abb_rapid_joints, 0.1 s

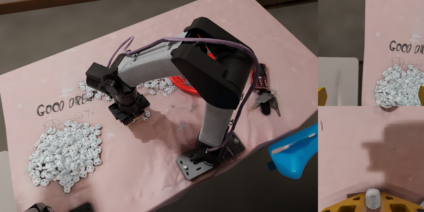R joints 38 95 52 -47 0 27, 207 -68 10, -1 0 -100, 19 -98 0, 12. L joints 12 78 99 -83 6 11, 282 272 305, 49 0 -87, 0 -100 0, 94. Camera -120 0 699, 42 -21 -88, -44 -90 0
T_ROB_R: MoveAbsJ [37.7,95.5,52.1,-47.0,0.0,27.2], vmax, fine, tool0;
T_ROB_R: g_MoveTo 12.3;
T_ROB_L: MoveAbsJ [12.2,78.1,99.5,-82.8,6.3,10.5], vmax, fine, tool0;
T_ROB_L: g_MoveTo 94.4;

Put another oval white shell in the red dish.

T_ROB_R: MoveAbsJ [37.9,94.7,53.4,-49.3,0.2,27.0], vmax, fine, tool0;
T_ROB_R: g_MoveTo 5.7;
